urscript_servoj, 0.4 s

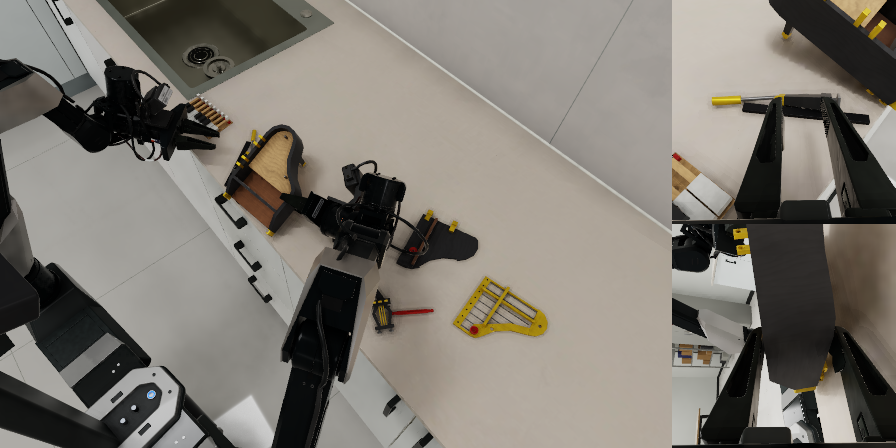R joints 21 135 -96 8 69 24, 407 -18 49, -9 97 -23, 36 -19 -91, 40. L joints 3 114 -42 -53 -58 18, 415 204 58, 51 -84 -18, -85 -52 1, 27. Camera 96 -385 750, 40 33 -85, 63 -77 -1
servoj([0.3648, 2.3642, -1.6809, 0.1443, 1.1997, 0.4258]) # right
rq_move(158) # right
servoj([0.0437, 1.9891, -0.7392, -0.9315, -1.0147, 0.3188]) # left
rq_move(191) # left

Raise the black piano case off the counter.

servoj([0.3670, 2.3404, -1.7727, 0.2615, 1.1973, 0.4307]) # right
rq_move(255) # right
rq_move(192) # left
